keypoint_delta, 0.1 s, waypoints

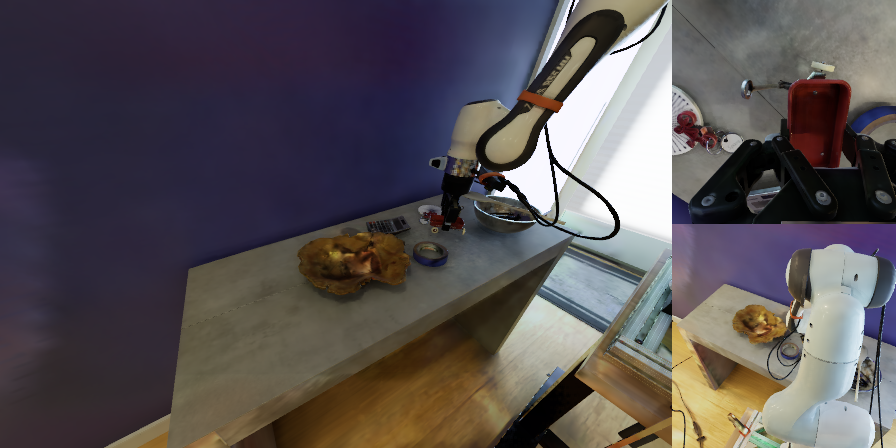R 338 384 601, -2 100 0, -27 0 -96, 51. Camera 445, -2 53 85, 100 3 0

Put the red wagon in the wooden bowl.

R419450461486500461518500535
